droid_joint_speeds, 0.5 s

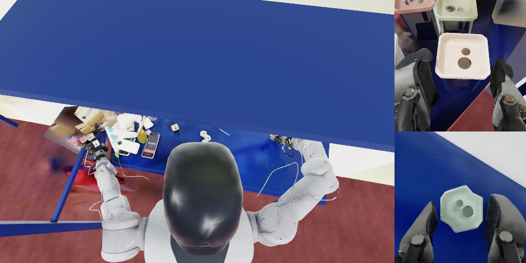R joints 1 -33 -58 -45 20 -45 -5, 491 -506 48, 58 41 -70, 36 -90 -23, 50. L joints 65 -69 -107 -35 70 -5 11, 506 624 4, 83 46 -32, 51 -86 7, 55. Camera 26 -4 1217, 41 -1 -91, -5 -100 -1

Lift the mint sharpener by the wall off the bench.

[-0.02, 0.03, 0.09, -0.02, -0.05, 0.02, 0.04, 0.70, 0.00, 0.00, 0.00, 0.00, 0.00, 0.00, 0.00, 0.53]
